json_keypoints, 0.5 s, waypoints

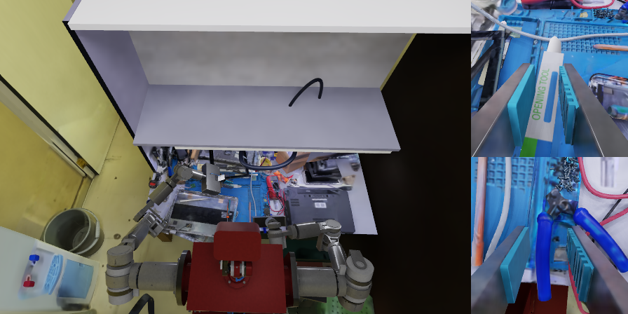R 317 -130 47, 38 2 -93, 8 -100 1, 30. L 483 50 79, 7 -76 -65, -100 -10 0, 18. Camera -91 -9 1328, 51 3 -86, 3 -100 -1
{"right": {"points": [272.1, -133.1, 157.9, 315.5, -105.4, 46.7, 319.3, -155.1, 46.9]}, "left": {"points": [474.7, 141.0, 157.3, 464.5, 48.5, 79.2, 502.3, 52.2, 79.1]}}

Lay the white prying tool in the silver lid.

{"right": {"points": [272.2, -133.2, 157.9, 315.7, -105.3, 46.7, 319.4, -155.3, 46.9]}, "left": {"points": [426.9, 198.7, 147.6, 421.1, 107.4, 68.3, 453.0, 110.4, 69.0]}}
